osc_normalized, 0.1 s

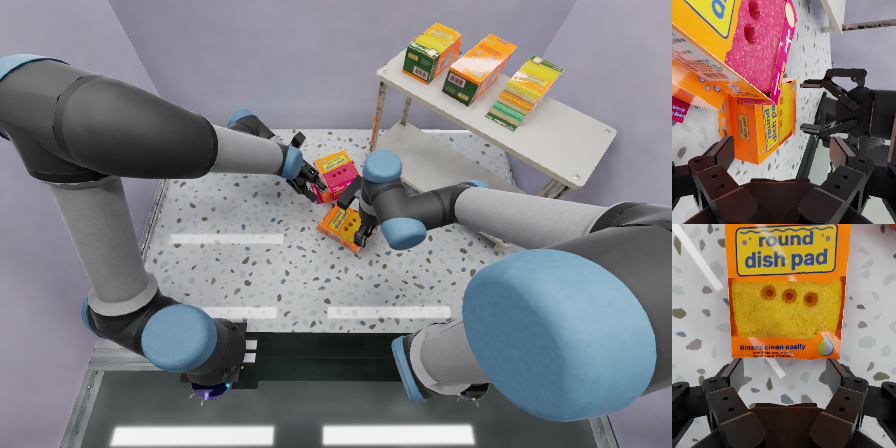R 300 -80 61, 0 0 -100, 84 -55 0, 72. L 402 59 98, -53 -73 -44, -26 -35 90, 85. Camera -104 15 852, 48 0 -88, 0 -100 0

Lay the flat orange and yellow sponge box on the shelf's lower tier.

[0.004, 0.009, -0.003, 0.000, 0.000, 0.000, -0.69, 0.000, 0.000, 0.000, 0.000, 0.000, 0.000, -1.00]
